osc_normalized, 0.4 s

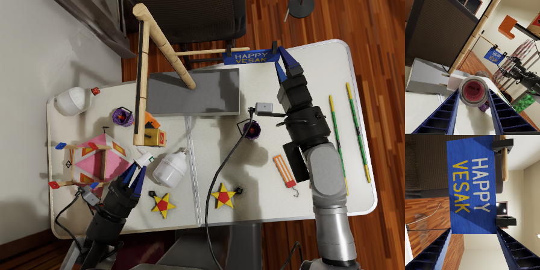R 559 -281 269, 93 37 -10, 11 -2 99, 74. L 276 109 250, 90 -44 0, -36 -73 58, 46. Camera 284 -201 903, 11 19 -98, 0 -98 -19

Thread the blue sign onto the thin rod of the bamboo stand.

[-0.001, 0.052, 0.003, 0.000, 0.000, 0.000, 0.36, 0.000, 0.000, 0.000, 0.000, 0.000, 0.000, 0.98]
